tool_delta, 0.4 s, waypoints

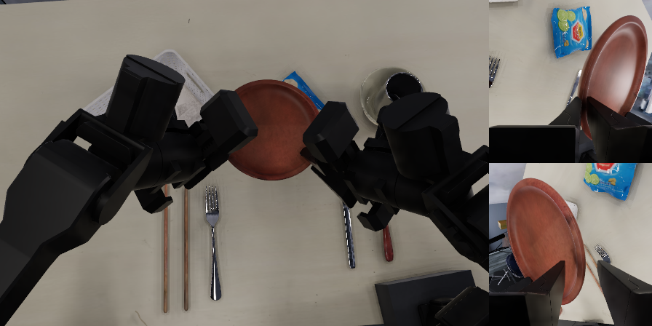R 93 540 150, -59 71 39, 55 70 -46, 28. L -29 530 159, 53 79 31, 69 -62 38, 3. Camera 769, 0 96 26, 100 0 0

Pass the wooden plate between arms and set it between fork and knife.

R501499501500500500472 L499500500500500500497
